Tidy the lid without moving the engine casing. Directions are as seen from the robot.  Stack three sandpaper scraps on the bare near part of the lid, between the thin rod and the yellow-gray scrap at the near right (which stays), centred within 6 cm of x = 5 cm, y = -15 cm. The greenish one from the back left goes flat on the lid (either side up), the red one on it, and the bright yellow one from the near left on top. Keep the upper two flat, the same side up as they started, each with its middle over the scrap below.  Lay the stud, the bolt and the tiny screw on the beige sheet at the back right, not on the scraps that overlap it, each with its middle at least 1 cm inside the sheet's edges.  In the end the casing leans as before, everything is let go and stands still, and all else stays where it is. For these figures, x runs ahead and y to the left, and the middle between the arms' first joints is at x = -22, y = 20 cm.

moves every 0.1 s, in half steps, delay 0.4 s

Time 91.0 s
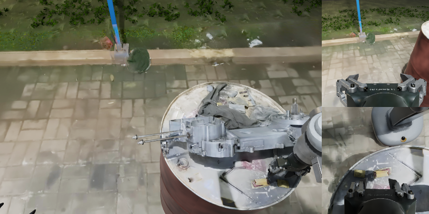C554 R598684310500600500400500509053e655575250 L399675288516559579598498481102e430640150

done
